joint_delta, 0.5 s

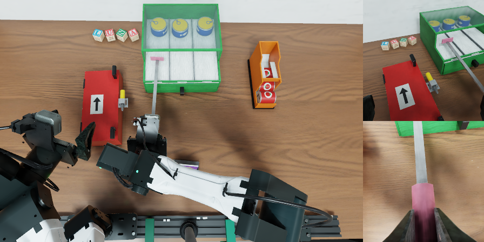R joints 70 114 81 -38 43 64, 258 112 114, 72 -3 -70, -3 -100 1, 19. L joints 38 38 35 -30 52 27, 247 279 260, 89 -29 -34, -30 -95 1, 94. Camera 72 39 785, 32 -2 -95, 0 -100 3

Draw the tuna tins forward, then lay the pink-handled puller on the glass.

R369353359654447313481
